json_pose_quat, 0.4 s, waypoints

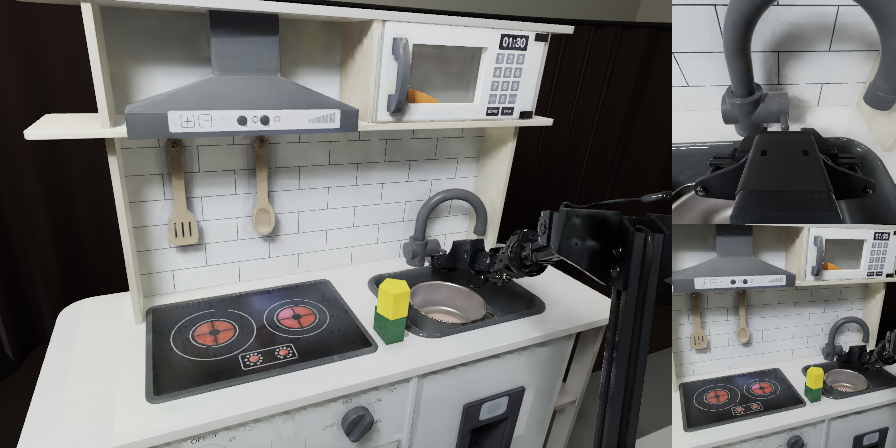R 426 -183 19, 91 -10 -41, -10 -99 0, 29. Camera -102 288 355, 83 -40 -38, -42 -91 4
{"arm": {"position": [0.426, -0.183, 0.019], "rotation": [0.030, 0.838, -0.042, 0.542], "gripper": 0.029}}

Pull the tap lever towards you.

{"arm": {"position": [0.399, -0.183, 0.035], "rotation": [0.031, 0.839, -0.042, 0.541], "gripper": 0.030}}
